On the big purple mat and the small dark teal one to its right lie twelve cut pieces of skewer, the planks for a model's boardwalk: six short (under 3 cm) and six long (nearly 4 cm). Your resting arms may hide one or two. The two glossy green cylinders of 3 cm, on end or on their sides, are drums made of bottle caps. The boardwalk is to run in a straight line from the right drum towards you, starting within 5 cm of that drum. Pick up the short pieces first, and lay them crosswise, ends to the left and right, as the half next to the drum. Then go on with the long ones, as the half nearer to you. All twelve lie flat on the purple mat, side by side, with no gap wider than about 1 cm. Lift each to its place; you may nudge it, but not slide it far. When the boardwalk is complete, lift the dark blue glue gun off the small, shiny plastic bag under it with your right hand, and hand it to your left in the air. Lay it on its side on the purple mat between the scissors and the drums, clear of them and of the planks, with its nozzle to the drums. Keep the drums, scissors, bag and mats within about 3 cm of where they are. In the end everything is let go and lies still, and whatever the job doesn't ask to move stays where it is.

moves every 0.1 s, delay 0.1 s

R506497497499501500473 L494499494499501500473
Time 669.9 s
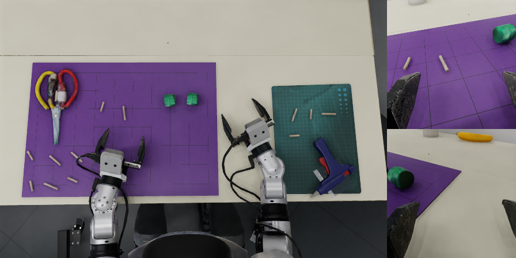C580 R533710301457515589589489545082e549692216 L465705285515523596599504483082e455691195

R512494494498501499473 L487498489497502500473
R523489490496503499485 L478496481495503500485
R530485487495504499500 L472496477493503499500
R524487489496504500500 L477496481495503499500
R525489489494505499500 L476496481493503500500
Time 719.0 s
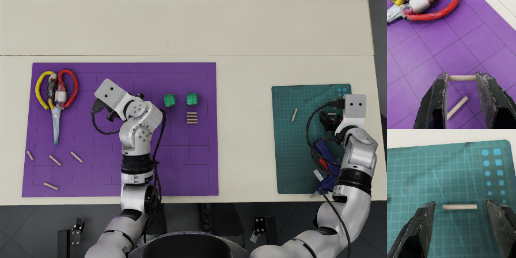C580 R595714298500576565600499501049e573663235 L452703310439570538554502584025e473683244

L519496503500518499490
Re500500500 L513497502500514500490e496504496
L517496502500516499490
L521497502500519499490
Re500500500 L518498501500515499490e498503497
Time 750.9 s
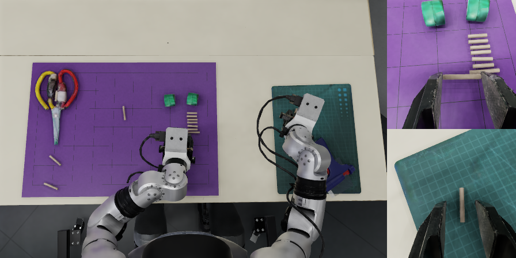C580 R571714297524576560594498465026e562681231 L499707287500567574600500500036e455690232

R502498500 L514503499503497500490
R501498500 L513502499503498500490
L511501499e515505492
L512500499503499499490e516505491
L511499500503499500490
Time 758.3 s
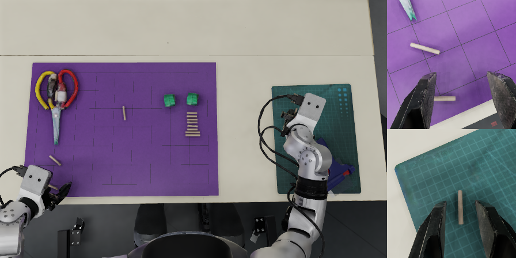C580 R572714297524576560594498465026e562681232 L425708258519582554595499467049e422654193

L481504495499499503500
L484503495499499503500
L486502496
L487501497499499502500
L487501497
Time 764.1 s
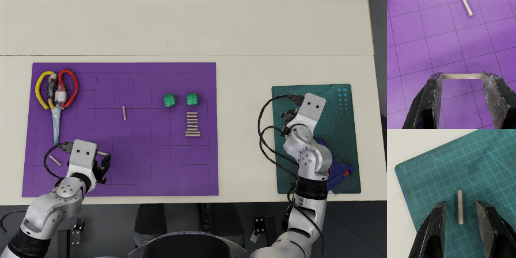C580 R572714297524576560594498465026e562681232 L452702274510577562598501482036e422665208

L526499508502497499490
L527500507502497499490
L528500507502497499490
L529500508502497499490
L531500507502497499490
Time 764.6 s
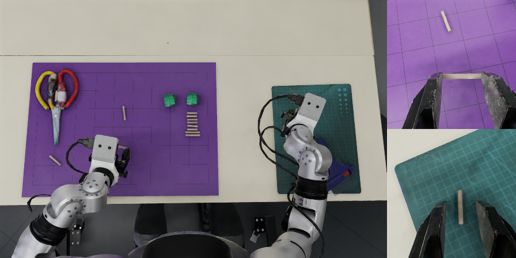C580 R572714297524576560594498465026e562681232 L463702278507575566599501487036e426673217

L533501507503497499490
L536501507504496499490
L538501507504495500490
L539502507505495501490
L539503506505495501490
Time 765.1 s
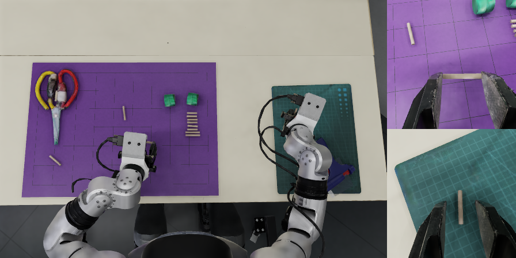C580 R572714297524576560594498465026e562681232 L479702281506572569600499493036e436682226

L524502505504496502490
L525501504504496502490
L531501504505496501490
L530499504505497500490
L523503504505497501490
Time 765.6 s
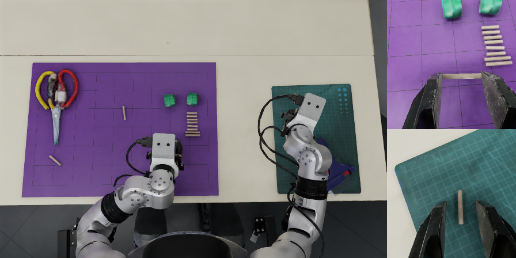C580 R572714297524576560594498465026e562681232 L493704282501570572600499499036e450689230

L523505503504497501490
L526505503504497500490
L517501503504499500490
L513501503504500500490
L513501502504500500490e515504493
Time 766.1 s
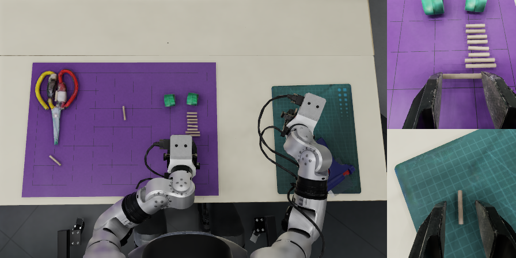C580 R572714297524576560594498465026e562681232 L500708283495568573600502505036e459692230

L515502502503500499490e518505491
L511502502503500500490
L508500503504500500490
L510500501503500499490
L513500500503500498490
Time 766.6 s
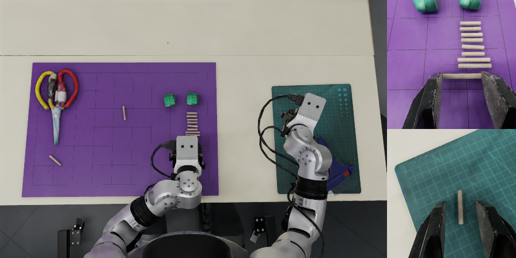C580 R572714297524576560594498465026e562681232 L503711284493566575600503507036e463693227

L513500500e513502493
L510499500e511502494
L507496501
L504494503503501500490
L505494501
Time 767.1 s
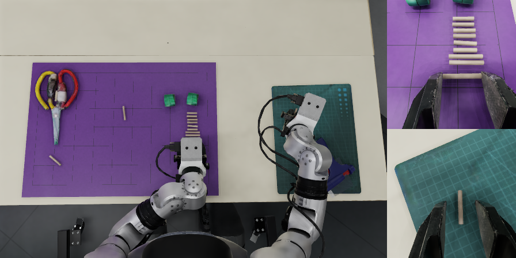C580 R572714297524576560594498465026e562681232 L505713283493566575600502508036e466694225

L506494501
L507493501502502498490
L506494501
L505495500
L503498500
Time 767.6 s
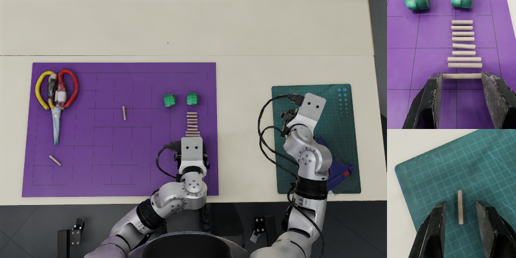C580 R572714297524576560594498465026e562681232 L505712284494565576600501507036e466694225

L502499500
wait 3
L501503503
L502507505
L501509505
L499508504
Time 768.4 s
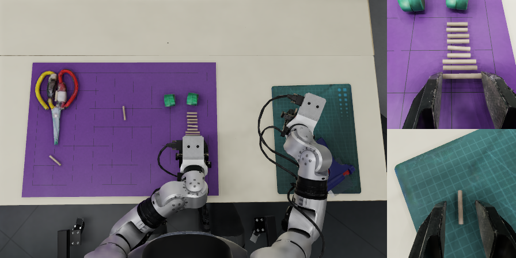C580 R572714297524576560594498465026e562681232 L507712285495565576600500506036e466693226

L499505502
L498503501e504501495
L498502501e504501495
L497502500
L496501501
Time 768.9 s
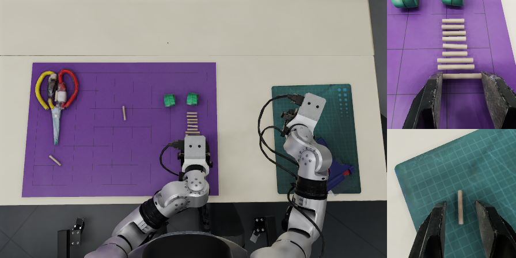C580 R572714297524576560594498465026e562681232 L507714285496565576600500505036e467694225

L497502500
L498502500500499501514
L498501500500499501508
hold
hold
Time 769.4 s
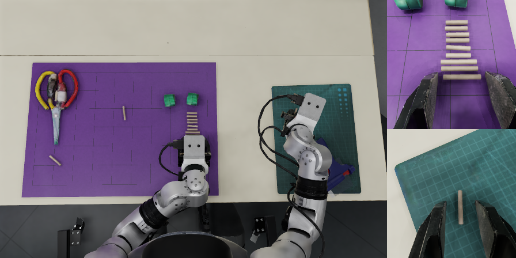C580 R572714297524576560594498465026e562681232 L507714285495564576600501506045e467694225

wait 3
L500498500
L500496500
L501492500
Re500500500 L501493500e501500501
L502490500
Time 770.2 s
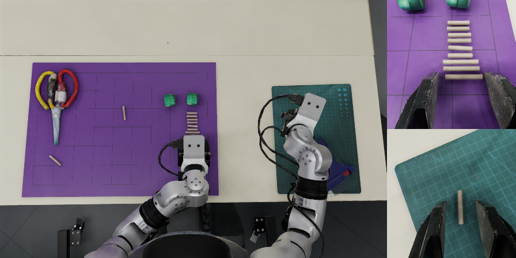C580 R572714297524576560594498465026e562681232 L507713285494565576600502507044e467694225

L495488502501502499506
L490486502502504499506
L478484504503506499500
L471482505504508499500
L479486503503506498500e480500496
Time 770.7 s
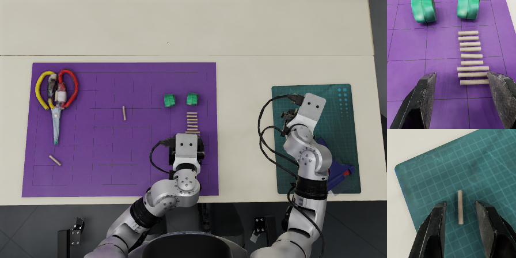C580 R572714297524576560594498465026e562681232 L499708286497562578600503502050e461693225

L480490502503507497500e478498493
L473494503503507498500
L464495504504508499500
L469495503504508497500
L471495503503507497500
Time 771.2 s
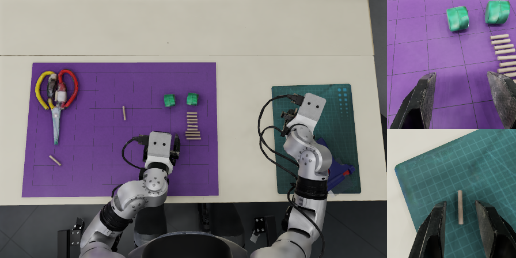C580 R572714297524576560594498465026e562681232 L488707286505560580600502492050e449691222

L472494503503507497500
L471494503503506497500
L471494502503506497500
L471493503503506498500
L469493503503506499500
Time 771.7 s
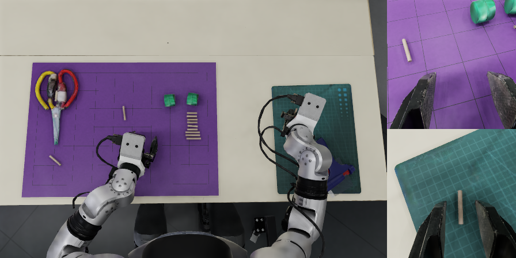C580 R572714297524576560594498465026e562681232 L475707285516559579598499481050e435684216

L467494503502505500500
L466494502502505500500
L466493501501505500500
L465493501501505500500
L464492500501505501500
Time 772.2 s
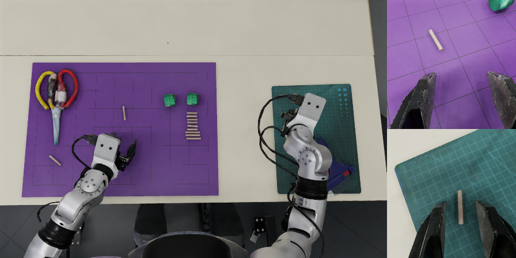C580 R572714297524576560594498465026e562681232 L462707283526560576595498470050e426673209

L462492499501505502500
L461491498500506502500
L461491498500506502500
L460491497499506503500
L459491495499506504500
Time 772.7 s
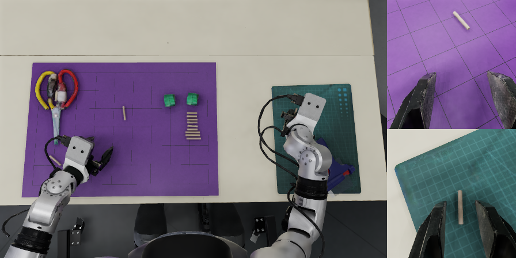C580 R572714297524576560594498465026e562681232 L449707279532564570592497461050e422665206

L458491494498506505500
L458492493498506505500
L458492492497507505500
L459493491497506505500
L469493495498504505500
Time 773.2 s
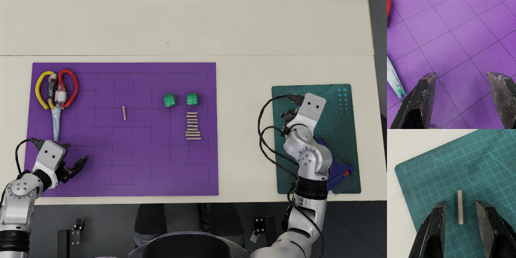C580 R572714297524576560594498465026e562681232 L434708274537570561587497451050e420659206

L474495497500503505500
L477497498500503504500
L476500497499503504500
L481499499499502503500
L484499499500501503500
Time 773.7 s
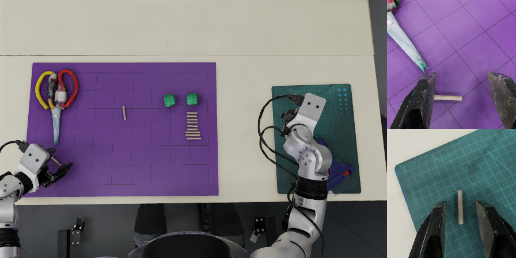C580 R572714297524576560594498465026e562681232 L425709271538574556584498446050e420659208

L486499499500501503500
L486499500501501503500
L486498501501500503500
L486498500501500503500
L486498500500500503500
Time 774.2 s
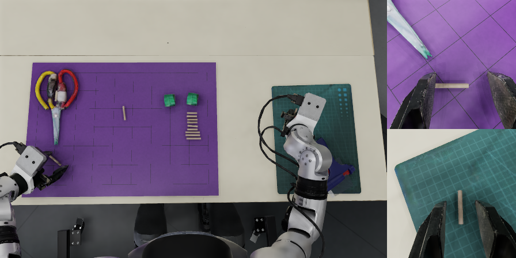C580 R572714297524576560594498465026e562681232 L422712269538576553582499443050e420661209

L488497501
L490496502
L492494503
L493493504
L493493504
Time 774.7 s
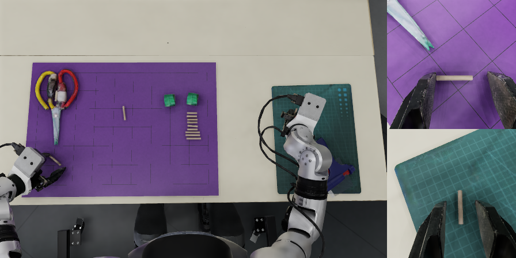C580 R572714297524576560594498465026e562681232 L421713268538577552581498442050e420661210

L493493504
L494493504
L496494504
L498496502
L499498501
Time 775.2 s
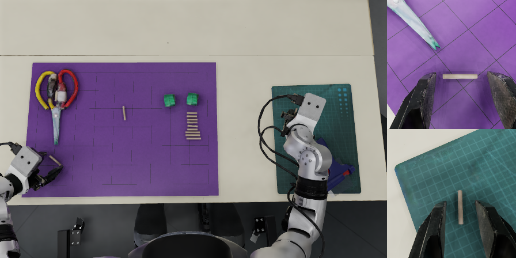C580 R572714297524576560594498465026e562681232 L419712269537577553582500443050e420661210

hold
hold
hold
L500505500
L501509499
L501511499
